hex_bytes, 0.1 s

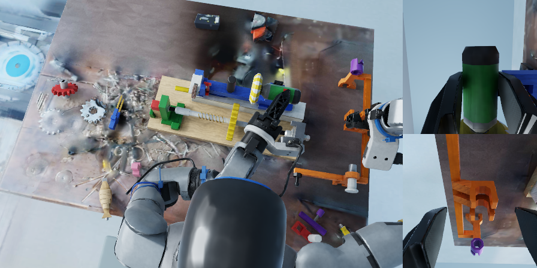R 340 730 260, 4 97 24, -99 1 15, 65. L 167 694 305, 56 -4 83, 0 100 4, 30. Camera 859, 0 95 31, 100 0 0

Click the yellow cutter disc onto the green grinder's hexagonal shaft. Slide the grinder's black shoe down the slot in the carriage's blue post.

8108028117FA8158083788008197FF7EC80C7FDCEE
